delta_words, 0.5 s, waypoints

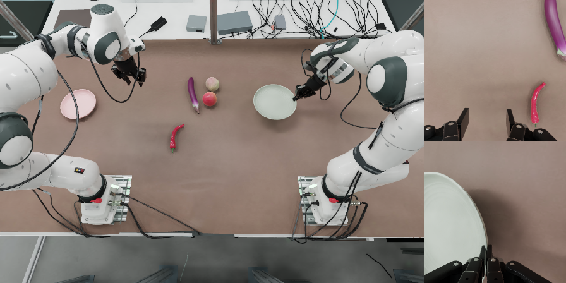R 422 1036 697, -46 89 -8, 88 46 10, 5. L -358 826 645, -3 100 -1, 99 3 -16, 53. Camera 1127, -2 92 40, 100 2 0

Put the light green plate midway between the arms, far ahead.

R left 213 down 7 near 53 tipaway 2 cw 1 close 5 L right 114 down 144 near 112 tipaway 1 ccw 3 tipright 2 close 1
